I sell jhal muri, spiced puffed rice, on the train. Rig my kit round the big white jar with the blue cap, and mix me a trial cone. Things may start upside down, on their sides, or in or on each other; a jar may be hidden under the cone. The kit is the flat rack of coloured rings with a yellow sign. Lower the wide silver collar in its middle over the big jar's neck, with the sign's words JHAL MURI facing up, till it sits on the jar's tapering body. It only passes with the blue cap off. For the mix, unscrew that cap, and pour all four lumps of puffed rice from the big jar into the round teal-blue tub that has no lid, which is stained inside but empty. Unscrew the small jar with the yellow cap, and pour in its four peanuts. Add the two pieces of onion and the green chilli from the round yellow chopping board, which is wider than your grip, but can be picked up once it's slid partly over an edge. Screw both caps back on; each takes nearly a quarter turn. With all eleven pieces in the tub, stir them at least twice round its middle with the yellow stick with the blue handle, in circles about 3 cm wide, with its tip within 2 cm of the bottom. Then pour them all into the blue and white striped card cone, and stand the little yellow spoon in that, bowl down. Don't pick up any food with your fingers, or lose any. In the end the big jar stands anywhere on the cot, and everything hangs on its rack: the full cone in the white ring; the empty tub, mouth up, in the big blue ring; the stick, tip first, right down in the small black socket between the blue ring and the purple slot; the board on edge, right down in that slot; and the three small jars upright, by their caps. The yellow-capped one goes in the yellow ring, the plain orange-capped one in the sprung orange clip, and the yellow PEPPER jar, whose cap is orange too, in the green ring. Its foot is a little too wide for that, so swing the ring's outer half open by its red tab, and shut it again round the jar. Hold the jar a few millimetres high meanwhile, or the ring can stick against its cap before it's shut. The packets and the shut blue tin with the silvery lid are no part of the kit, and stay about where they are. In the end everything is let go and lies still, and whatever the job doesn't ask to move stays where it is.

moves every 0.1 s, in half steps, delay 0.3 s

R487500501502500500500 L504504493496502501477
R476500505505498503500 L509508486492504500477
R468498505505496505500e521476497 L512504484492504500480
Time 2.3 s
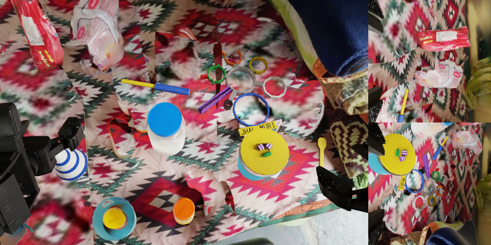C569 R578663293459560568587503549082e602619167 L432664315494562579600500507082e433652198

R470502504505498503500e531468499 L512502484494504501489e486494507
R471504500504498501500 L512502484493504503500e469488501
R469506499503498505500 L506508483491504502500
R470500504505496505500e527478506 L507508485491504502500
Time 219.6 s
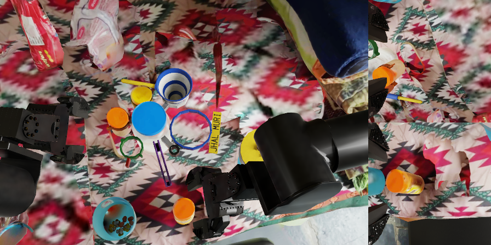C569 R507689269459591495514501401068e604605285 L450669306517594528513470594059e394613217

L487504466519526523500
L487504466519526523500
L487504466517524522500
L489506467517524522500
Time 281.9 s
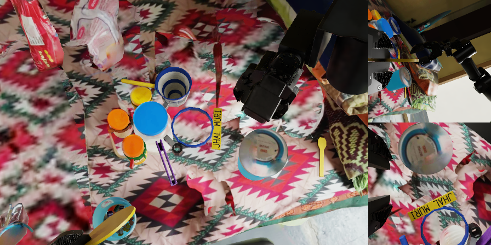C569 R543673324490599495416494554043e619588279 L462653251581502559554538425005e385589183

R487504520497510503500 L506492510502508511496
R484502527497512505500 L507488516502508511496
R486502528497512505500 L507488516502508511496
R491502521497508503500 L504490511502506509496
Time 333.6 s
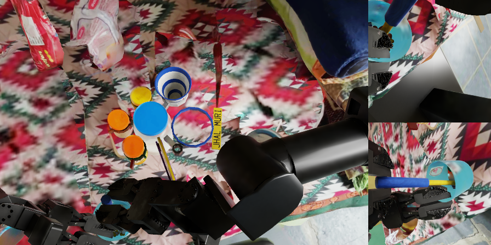C569 R466667270427567513463478410019e592617284 L461699252568570479463508408006e387600211

R515500516
R506500520
R500498527
R502500527
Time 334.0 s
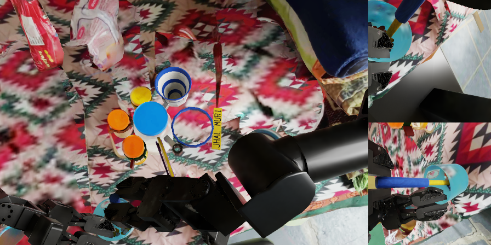C569 R468667271427568513463478410019e596616284 L461699252568570479463508408006e387600211

R493500523
R485500523
R487498522e489506502
R485498513e485510501
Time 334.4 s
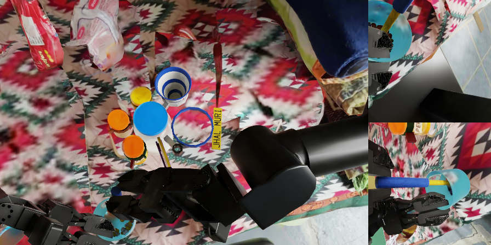C569 R468667274427568513463477410019e596615284 L461699252568570479463508408006e387600211

R476500505
R481500502
R485500495
R485500486
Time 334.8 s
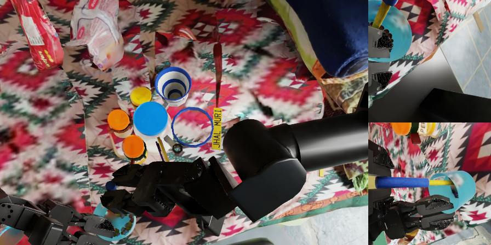C569 R464667277427567513463478410019e593616285 L461699252568570479463508408006e387600211

R487500487
R496502483
R501502478
R501502478
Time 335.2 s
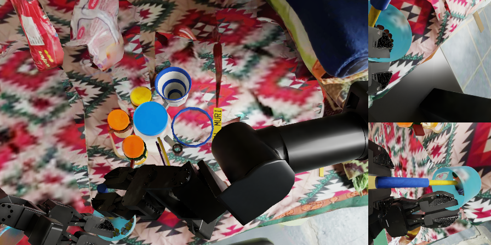C569 R461666274427567513464478409019e589618285 L461699252568570479463508408006e387600211

R508500481
R516500483
R514500485
R518500492
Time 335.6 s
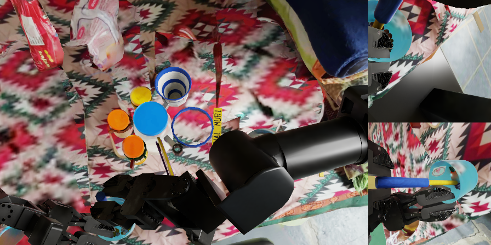C569 R462667271427568513463478410019e589619285 L461699252568570479463508408006e387600211

R525500497
R520502501
R517502508
R519502515
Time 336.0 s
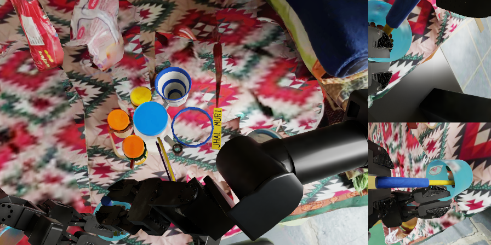C569 R465666270427567513463478410019e592619284 L461699252568570479463508408006e387600211

R515500516
R505498522
R500498527
R502500527
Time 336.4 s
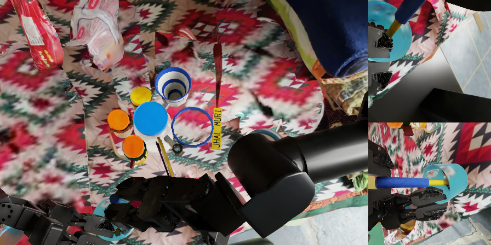C569 R469667271428568513463478410019e596617283 L461699252568570479463508408006e387600211

R495498523
R485498523
R487498522e489506502
R483500519e485510501
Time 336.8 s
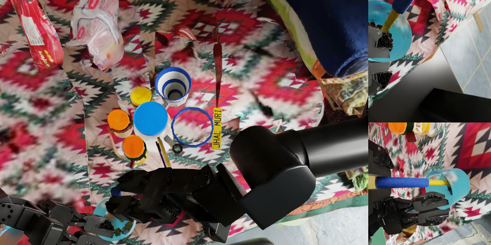C569 R468667274427568512464477410019e596617283 L461699252568570479463508408006e387600211

R477500511
R482500508
R486500497
R484500488
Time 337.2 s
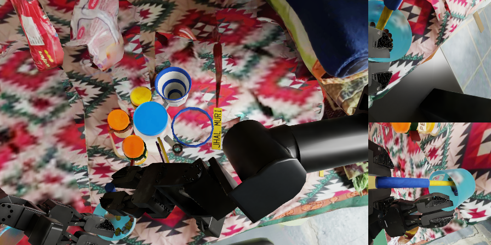C569 R464667276427567513464477410018e593618284 L461699253568570479463508408006e387600211

R486500489
R495502485
R501502480
R501502478
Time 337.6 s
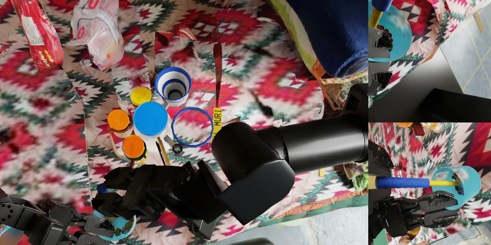C569 R461666275427567513464478409018e589619285 L461699253568570479463508408006e387600211

R506500481
R511500486
R513500487
R510500490
